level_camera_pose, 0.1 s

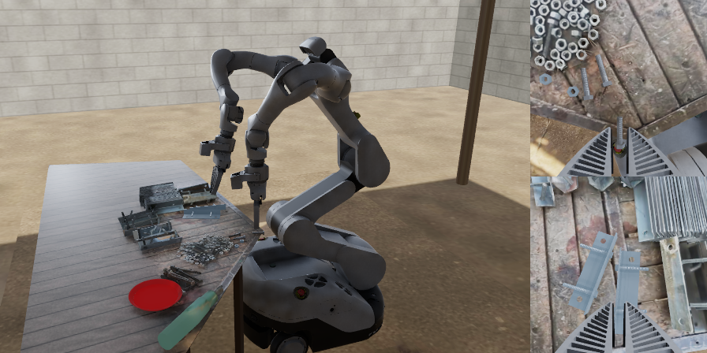R -218 765 1917, -24 97 -9, -33 0 94, 12. L -32 811 1695, 0 100 0, -1 0 100, 18. Base. Camera 854, 0 34 94, 100 0 0
R446691729476597491467500594012 L492703674500600500499500600018 B500500500

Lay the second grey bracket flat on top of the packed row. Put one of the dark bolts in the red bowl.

R446695729478597492470501596012
